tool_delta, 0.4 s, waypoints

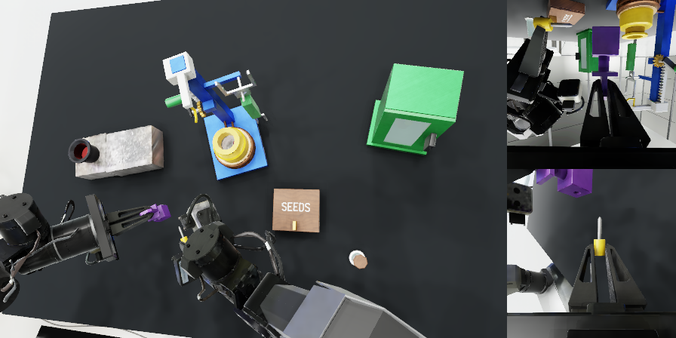R -267 592 -23, -75 59 29, 66 66 35, 11. L -318 529 30, 81 47 35, -39 -2 92, 5. Camera 703, -23 96 18, 97 23 0

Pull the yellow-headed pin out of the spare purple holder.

R498580494463493459489 L500500500500500500495
